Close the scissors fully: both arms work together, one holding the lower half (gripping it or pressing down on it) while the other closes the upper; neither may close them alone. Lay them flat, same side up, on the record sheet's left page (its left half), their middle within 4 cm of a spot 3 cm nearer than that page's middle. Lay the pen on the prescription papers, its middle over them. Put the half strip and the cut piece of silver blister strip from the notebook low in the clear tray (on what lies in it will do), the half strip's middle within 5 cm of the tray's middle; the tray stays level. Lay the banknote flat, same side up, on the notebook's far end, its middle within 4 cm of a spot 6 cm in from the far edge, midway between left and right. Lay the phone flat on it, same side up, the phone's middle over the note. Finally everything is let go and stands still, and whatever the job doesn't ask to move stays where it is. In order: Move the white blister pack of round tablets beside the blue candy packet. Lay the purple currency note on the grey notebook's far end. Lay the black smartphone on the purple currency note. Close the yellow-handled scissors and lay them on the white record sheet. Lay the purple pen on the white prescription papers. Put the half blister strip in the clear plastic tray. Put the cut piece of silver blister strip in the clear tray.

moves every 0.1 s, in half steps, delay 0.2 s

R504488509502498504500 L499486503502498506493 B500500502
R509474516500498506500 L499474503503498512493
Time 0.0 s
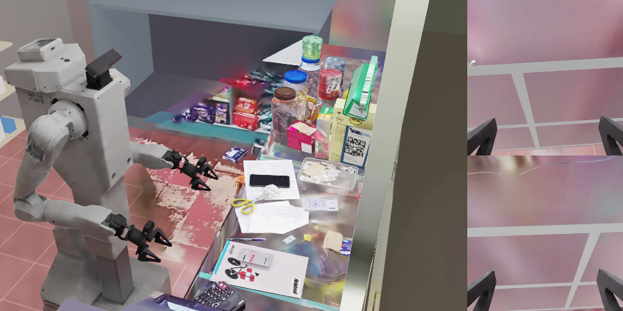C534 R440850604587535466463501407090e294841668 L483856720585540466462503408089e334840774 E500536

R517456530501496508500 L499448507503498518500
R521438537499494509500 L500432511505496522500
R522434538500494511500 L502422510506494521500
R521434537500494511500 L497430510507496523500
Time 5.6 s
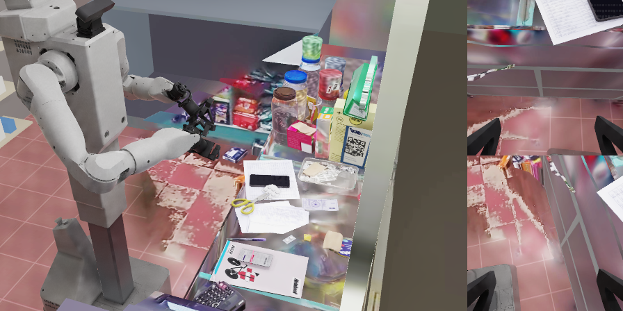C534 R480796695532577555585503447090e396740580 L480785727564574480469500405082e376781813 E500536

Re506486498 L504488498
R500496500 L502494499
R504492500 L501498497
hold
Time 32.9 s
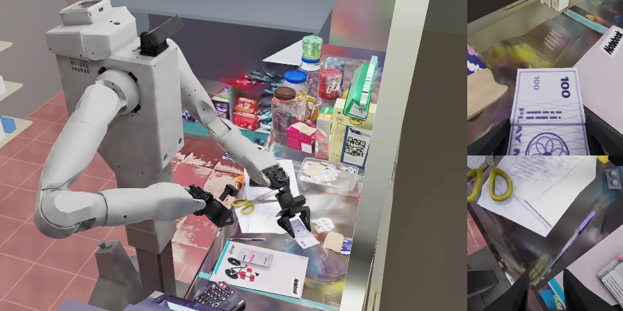C534 R502794588550578538560501420030e387721510 L563803577533553422408502462065e491784713 E500559

L484492440498530496500
L486492439498530496500
L481494437499532498500e545460452
L477492434499534498500
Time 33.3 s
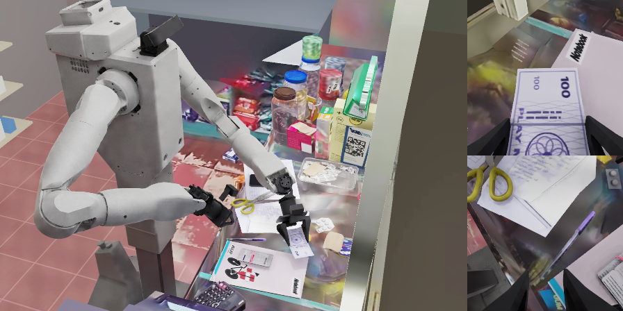C534 R502794588550578538560501420030e387721510 L559805567515553417401503484065e500778708 E500559

L484488433499532498500
L484490435501532497500
L482492434501532497500
L489490457499518498500
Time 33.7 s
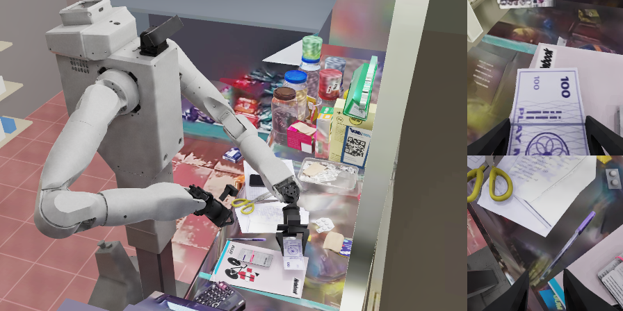C534 R502794588550578538560501420030e387721510 L554805555496553415400502506065e507772699 E500559

L494494464499516498500
L485502463499520498500
L492516471502516499500
L497514482500508500500
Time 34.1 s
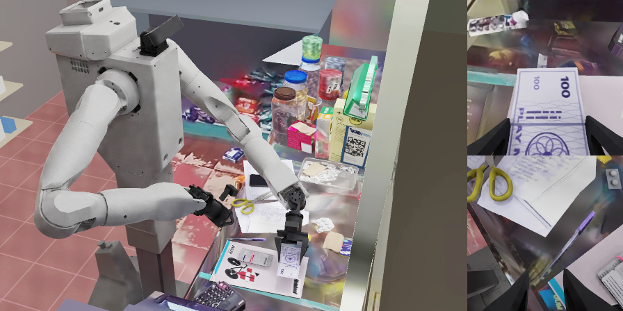C534 R502794588550578538560501420030e387721510 L549804544481553417403503525065e510766687 E500559

L499516492
L499520498
L500518500
L501518502
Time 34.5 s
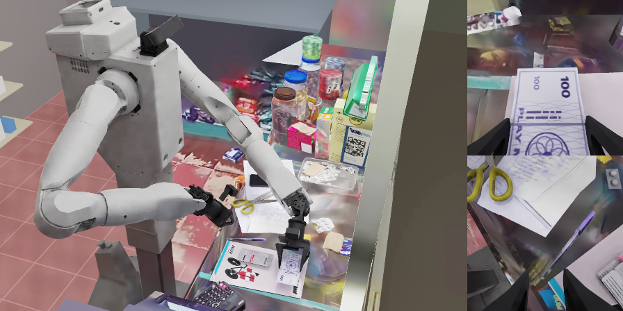C534 R502794588550578538560501420030e387721510 L550807542479553418404504527065e510764682 E500559

L496512500
L496512500
L498514501
L499516503
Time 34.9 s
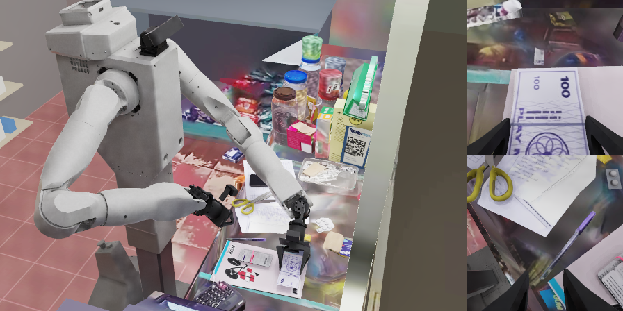C534 R502794588550578538560501420030e387721510 L550810542479553418404504527065e510764681 E500559

L499510503502500499525
L498506501502500499525
L498502501500500500515
hold
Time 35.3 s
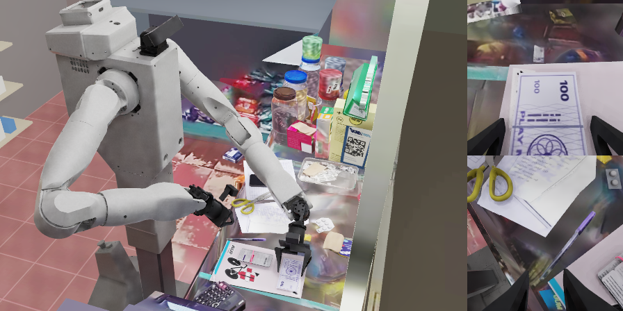C534 R502794588550578538560501420030e387721510 L550811542479553418404504527081e509764681 E500559

hold
hold
hold
hold
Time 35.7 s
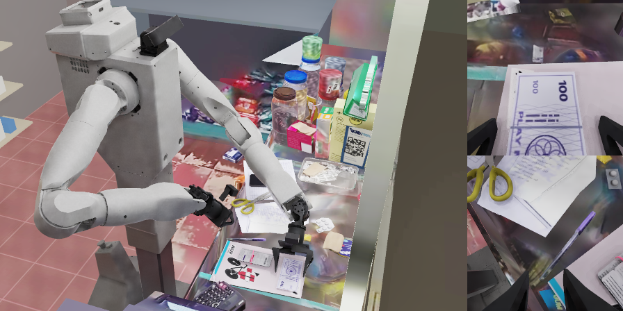C534 R502794588550578538560501420030e387721510 L550812542479553418404504527089e509765682 E500559

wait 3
L501482502
L500466504
L497462529499490498500
L500464552499478498500
L502486579501472502500
L500508589503472503500
L492510585503474503500
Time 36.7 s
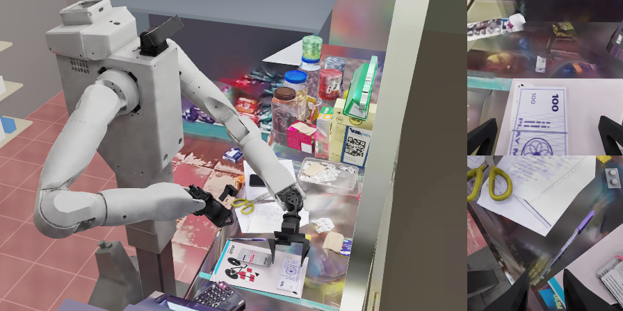C534 R502794588550578538560501420030e387721510 L548802546487551415402506519089e509768690 E500559

L489502580502474504500
L491494577499474503500
L491494577501474502500
L489496578501474502500e440538565
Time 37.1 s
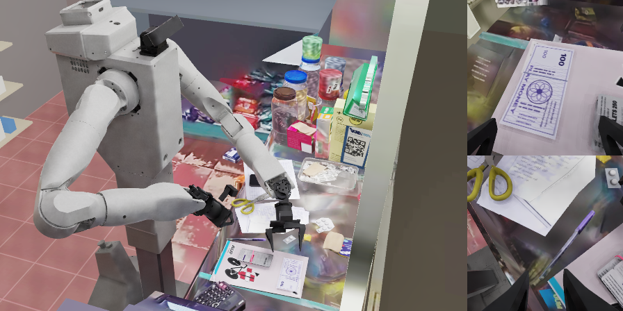C534 R501794588550578538560501420030e387721510 L549804563504553415400505498089e502777708 E500559

L486498577501474502500e435536559
L486502577501472502500
L481502575502474504500
L483502576502474504500
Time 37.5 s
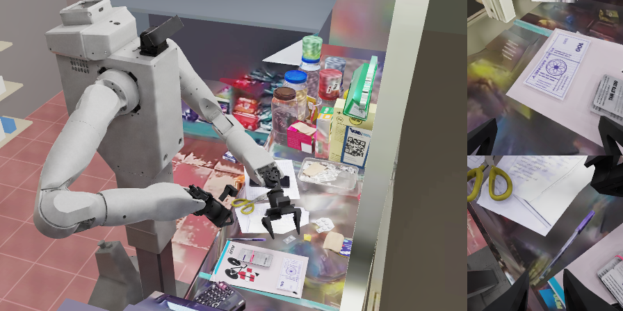C534 R501794588550578538560501420030e387721510 L550801577522551417403505478089e492784720 E500559

L488498576501474502500
L487496574501474502500
L485500573500474504500
L485500573500474504500
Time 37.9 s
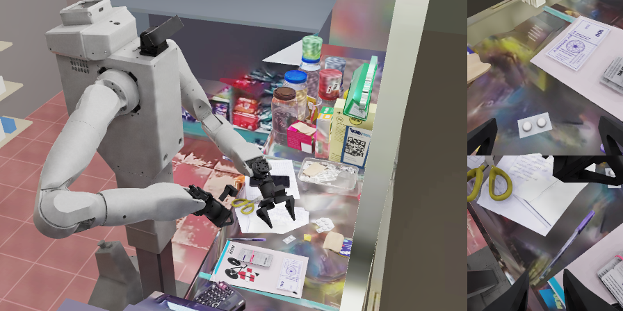C534 R501794588550578538560501420030e387721510 L549800592538552423409505459089e480789729 E500559

L485500573501476502500e445506544
L484500571501476502500e448502543
L490498575501474502500
L494494576501472502500
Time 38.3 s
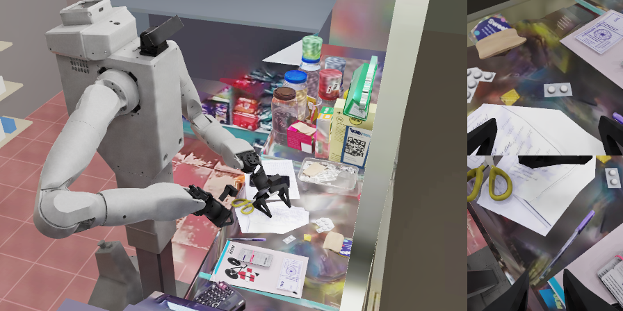C534 R501794588550578538560501420030e387721510 L547800609553552433420504440089e466792738 E500559

L486500571500474504500
L482502568499474503500e442500528
L482500568499474503500e447496530
L488498570499476503500
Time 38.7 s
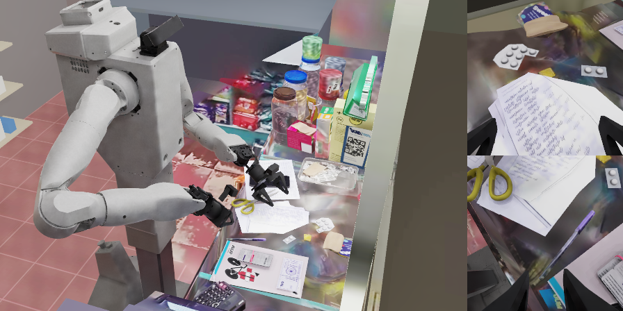C534 R501794588550578538560501420030e387721510 L548799625566553446435505424089e454793743 E500559

L494494574501474502500
L491498573501472502500
L486500571499474503500
L486498566496474502500e444494512
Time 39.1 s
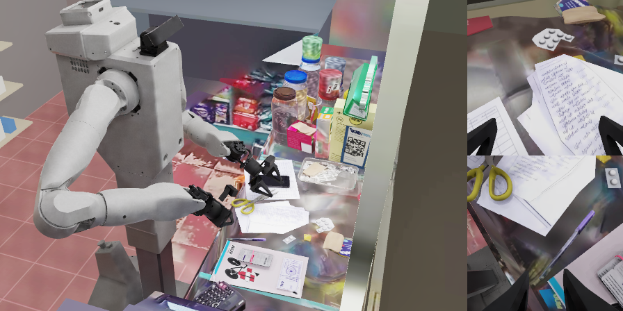C534 R501794588550578538560501420030e387721510 L547798641575553461451506413089e444793747 E500559

L489498569498474501500e445494507
L489498569499474503500
L491496573499472503500
L487496564498474501500
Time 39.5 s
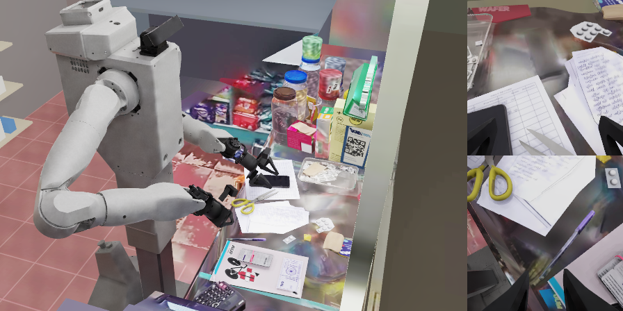C534 R501794588550578538560501420030e387721510 L546798653581553473466504406089e434793748 E500559

L489498558498476501500e431500468
L493498542501484502500e438502460
L492510527499488503500
L489520515497492503500
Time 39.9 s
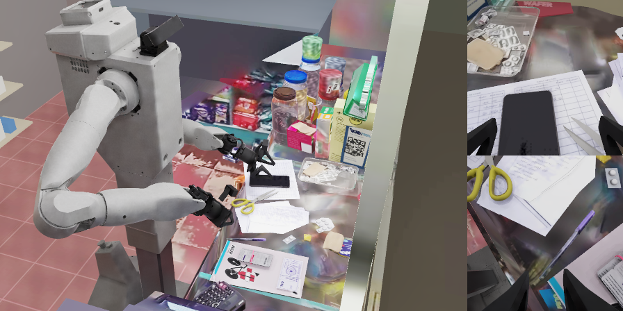C534 R501794588550578538560501420030e387721510 L545797667585552489484505401089e422793746 E500559

L496520521498492501500e463496478
L499516520500494500500e464498469
L495514513499494503500
L493514499
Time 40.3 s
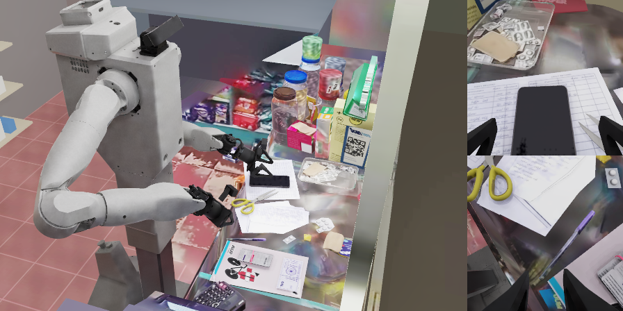C534 R501794588550578538560501420030e387721510 L545799672585552494490505401089e415793741 E500559

L499512498
L499514498e484498483
L500514500e483498479
L499512503
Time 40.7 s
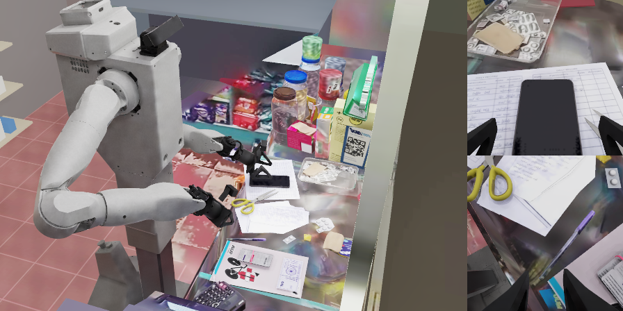C534 R501794588550578538560501420030e387721510 L544803672585552494490503401089e411793737 E500559

L497506499
hold
hold
hold
